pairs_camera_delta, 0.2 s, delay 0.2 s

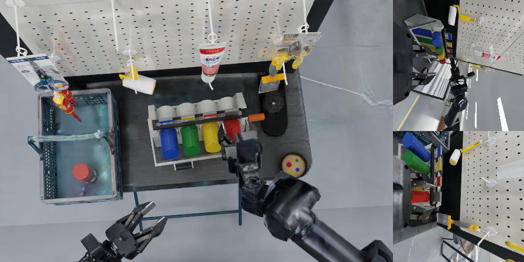R 96 -8 1369, -14 -72 68, 99 -15 4, 52. L -97 198 1322, 76 -64 11, 63 68 -38, 41. Camera 1603, 0 -22 -97

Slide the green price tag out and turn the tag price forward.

R: position x=+0 y=+0 z=+0 rotation rx=+0.0 ry=+0.1 rz=+0.0 grip=+1 | L: position x=-3 y=+18 z=-4 rotation rx=-2.6 ry=+12.5 rz=+0.3 grip=-1
